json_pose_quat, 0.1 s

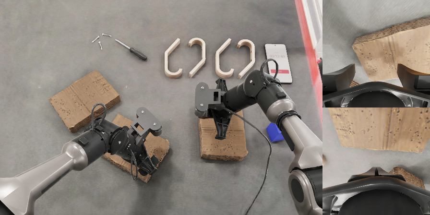R 394 -131 107, 10 41 -91, -99 0 -11, 0. L 289 39 77, 15 -27 -95, 74 67 -7, 85. Camera 15 -15 868, 47 0 -88, 1 -100 0
{"right": {"position": [0.394, -0.131, 0.107], "rotation": [0.188, -0.698, 0.683, 0.109], "gripper": 0.000}, "left": {"position": [0.289, 0.039, 0.077], "rotation": [0.126, 0.396, 0.905, -0.092], "gripper": 0.085}}

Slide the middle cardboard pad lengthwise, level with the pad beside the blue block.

{"right": {"position": [0.391, -0.046, 0.113], "rotation": [0.211, -0.673, 0.684, 0.189]}, "left": {"position": [0.267, 0.089, 0.068], "rotation": [0.126, 0.321, 0.938, -0.048], "gripper": 0.086}}
